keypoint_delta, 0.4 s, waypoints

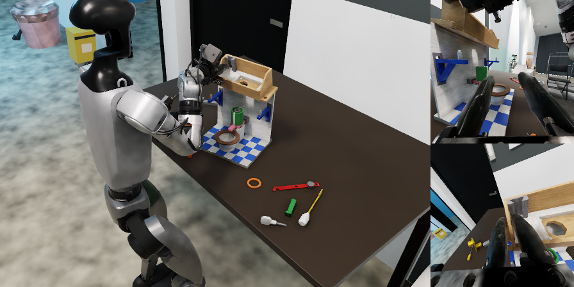R 20 525 1103, 55 13 83, 82 14 -56, 7. L -58 667 1016, 91 -32 -27, -31 -9 -95, 40. Camera 783, 0 60 80, 100 0 0

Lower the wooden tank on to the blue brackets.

R500500500503513495491511503 L500500500499500496501500504
